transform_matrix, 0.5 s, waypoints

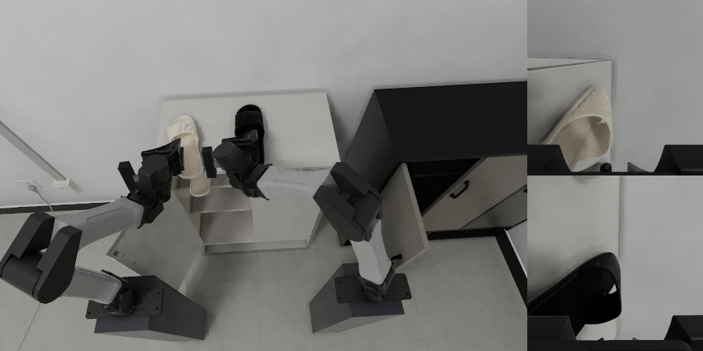R 425 -40 81, 95 0 -32, 32 2 95, 31. L 408 185 81, 96 10 -26, 26 1 97, 30. Camera -136 -44 827, 50 -2 -87, -5 -100 -1
right matrix: -0.008 0.324 0.946 0.425 1.000 0.023 0.001 -0.040 -0.022 0.946 -0.324 0.081; gripper: 0.031
left matrix: -0.099 0.259 0.961 0.408 0.995 0.014 0.099 0.185 0.012 0.966 -0.259 0.081; gripper: 0.030

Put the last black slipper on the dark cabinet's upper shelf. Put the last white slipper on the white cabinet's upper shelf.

right matrix: -0.008 0.329 0.944 0.476 1.000 0.022 0.000 -0.038 -0.020 0.944 -0.329 0.067
left matrix: -0.094 0.304 0.948 0.452 0.995 0.016 0.094 0.188 0.013 0.953 -0.304 0.065
